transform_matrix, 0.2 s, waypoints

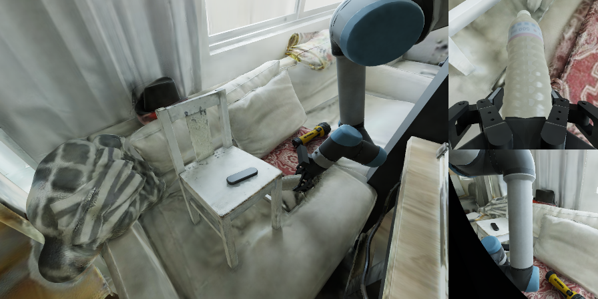R 321 344 151, 33 22 -92, 46 -89 -4, 56. Camera 228 880 825, 48 -54 -69, -79 -61 -6
matrix: 0.824 0.459 0.332 0.321 0.407 -0.887 0.217 0.344 0.394 -0.043 -0.918 0.151; gripper: 0.056

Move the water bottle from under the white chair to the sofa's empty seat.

matrix: 0.839 0.493 0.230 0.311 0.414 -0.853 0.318 0.315 0.353 -0.172 -0.920 0.202; gripper: 0.017
